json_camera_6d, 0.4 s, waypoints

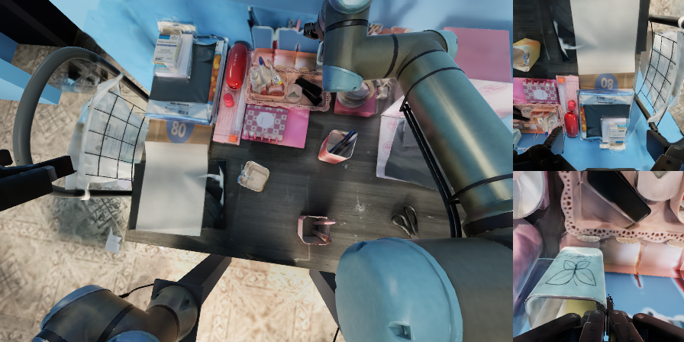R 199 -398 609, 13 -34 93, -99 -8 11, 3. L -293 -15 276, 13 -34 93, -99 -12 9, 88. Camera 688, -7 -16 -98
{"right": {"position": [0.199, -0.398, 0.609], "rotation": [-0.035, 0.937, 0.348, -0.990, -0.079, 0.113], "gripper": 0.003}, "left": {"position": [-0.293, -0.015, 0.276], "rotation": [-0.082, 0.932, 0.353, -0.989, -0.121, 0.090], "gripper": 0.088}}

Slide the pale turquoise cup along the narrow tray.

{"right": {"position": [0.201, -0.396, 0.626], "rotation": [-0.034, 0.937, 0.348, -0.991, -0.078, 0.113], "gripper": 0.000}, "left": {"position": [-0.293, -0.015, 0.276], "rotation": [-0.082, 0.932, 0.353, -0.989, -0.121, 0.090], "gripper": 0.088}}
